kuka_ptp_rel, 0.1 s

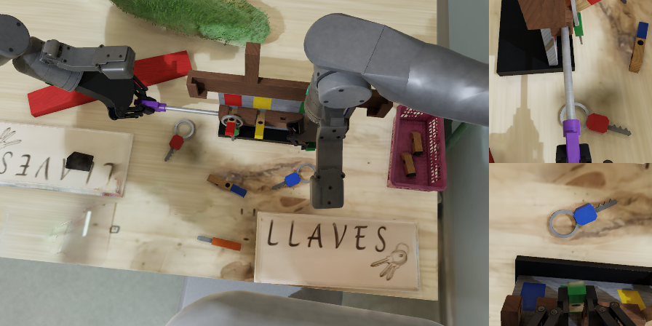R joints 101 13 -117 -87 -1 -30 61, 379 -15 130, -3 0 -100, -21 98 0, 13. L joints -82 66 111 -76 -49 -12 -62, 413 275 94, 3 -71 -70, -100 -5 0, 10. Camera 130 53 841, 27 5 -96, 17 -99 0

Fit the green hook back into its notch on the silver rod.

R: PTP_REL {A1 -0.23, A2 -0.39, A3 0.13, A4 0.90, A5 1.40, A6 1.44, A7 0.60}
R: GRIP(0.0)
L: GRIP(0.0)
